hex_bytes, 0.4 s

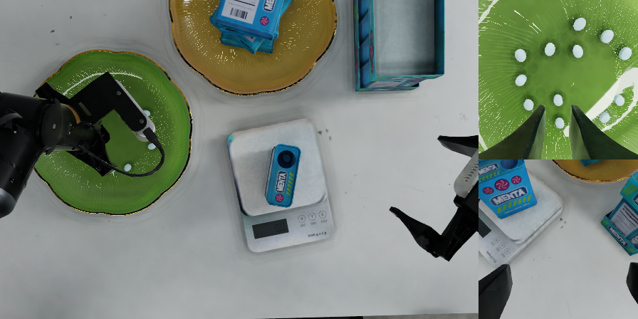R 214 647 -21, -53 77 35, 56 1 83, 99. L -229 756 43, 3 100 0, 62 -2 -78, 19. Camera 805, -2 100 0, 100 2 0

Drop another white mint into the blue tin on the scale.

8008008008008008000008048008BD8097F57FDCC1
